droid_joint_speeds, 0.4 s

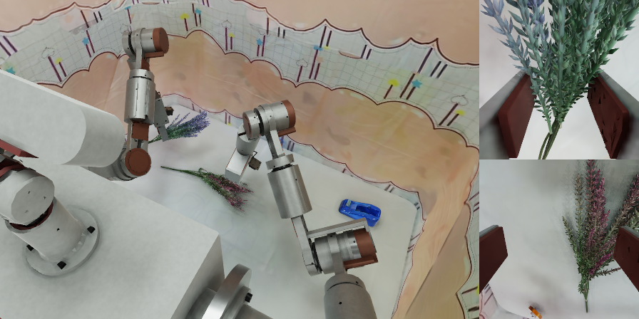R joints 148 -104 -126 -70 26 105 134, 480 31 114, 23 20 -95, -97 -3 -24, 71. L joints 34 111 58 75 -148 130 56, 470 306 136, -15 -23 -96, -57 -78 27, 33. Camera -35 -224 920, 54 27 -80, 45 -89 0

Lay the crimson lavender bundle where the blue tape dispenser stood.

[0.09, -0.07, -0.41, 0.05, 0.35, -0.12, 0.47, 0.17, 0.00, 0.00, 0.00, 0.00, 0.00, 0.00, 0.00, 1.00]
